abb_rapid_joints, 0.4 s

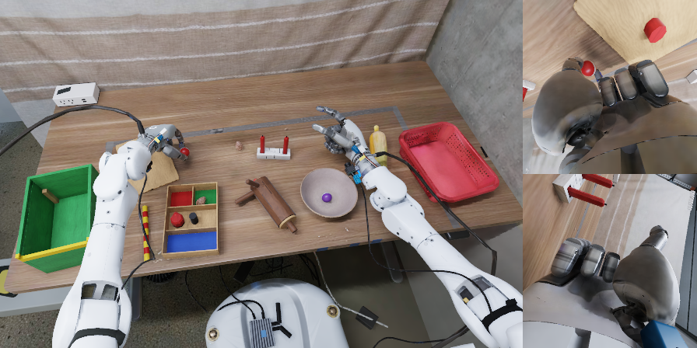R joints -49 -31 -21 -78 35 15 2, 651 -177 164, 42 91 6, -86 37 35, 95, tips -63 -111 233, -62 -224 231, -20 -142 134, 1 -143 131, 21 -149 124. L joints 27 28 20 -69 49 -5 -31, 694 221 55, 2 -17 -99, 99 17 -1, 28, tips -65 147 219, -65 185 219, -32 149 122, -11 150 120, 9 156 113. Camera 68 86 850, 53 -10 -84, -18 -98 0
T_ROB_R: MoveAbsJ [-49.0,-30.8,-20.7,-77.8,35.5,14.9,1.6], vmax, fine, tool0;
T_ROB_R: g_MoveTo 95.0;
T_ROB_R: Set_thumb [-62.7,-110.9,232.8];
T_ROB_R: Set_index [-61.6,-224.5,231.1];
T_ROB_R: Set_middle [-20.0,-142.5,134.4];
T_ROB_R: Set_ring [1.2,-142.8,131.0];
T_ROB_R: Set_little [20.7,-148.9,123.7];
T_ROB_L: MoveAbsJ [27.5,27.8,19.7,-69.4,48.7,-5.1,-31.2], vmax, fine, tool0;
T_ROB_L: g_MoveTo 27.6;
T_ROB_L: Set_thumb [-64.7,147.1,218.6];
T_ROB_L: Set_index [-65.2,185.2,219.5];
T_ROB_L: Set_middle [-31.7,149.0,122.4];
T_ROB_L: Set_ring [-10.6,150.4,119.7];
T_ROB_L: Set_little [9.1,156.4,112.6];

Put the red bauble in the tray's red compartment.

T_ROB_R: Set_ring [1.1,-142.9,131.0];
T_ROB_L: MoveAbsJ [27.6,29.4,17.3,-77.2,47.5,-2.1,-37.6], vmax, fine, tool0;
T_ROB_L: g_MoveTo 0.0;
T_ROB_L: Set_thumb [-65.0,146.5,218.7];
T_ROB_L: Set_index [-64.9,184.5,219.4];
T_ROB_L: Set_little [9.1,156.5,112.5];
